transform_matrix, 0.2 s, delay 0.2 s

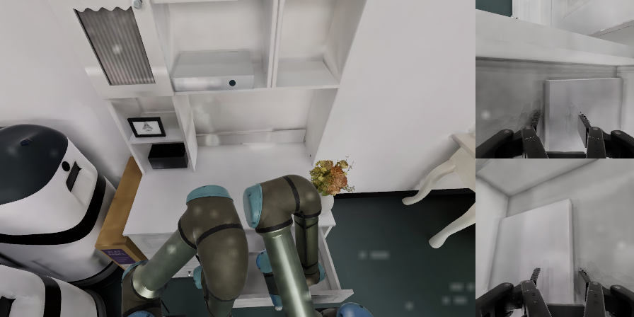R 357 -185 -116, 47 -34 -81, -86 0 -50, 53. L 354 34 -115, 51 0 -86, 86 0 51, 52. Camera -75 13 988, 69 -1 -72, -4 -100 -2
right matrix: -0.172 -0.865 0.471 0.357 -0.940 0.002 -0.340 -0.185 0.293 -0.502 -0.814 -0.116; gripper: 0.053
left matrix: 0.002 0.863 0.506 0.354 1.000 -0.001 -0.003 0.034 -0.002 0.506 -0.863 -0.115; gripper: 0.052

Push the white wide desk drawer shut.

right matrix: -0.172 -0.864 0.472 0.334 -0.940 0.002 -0.340 -0.185 0.293 -0.503 -0.813 -0.085
left matrix: 0.002 0.863 0.505 0.331 1.000 -0.001 -0.003 0.034 -0.002 0.505 -0.863 -0.079; gripper: 0.053
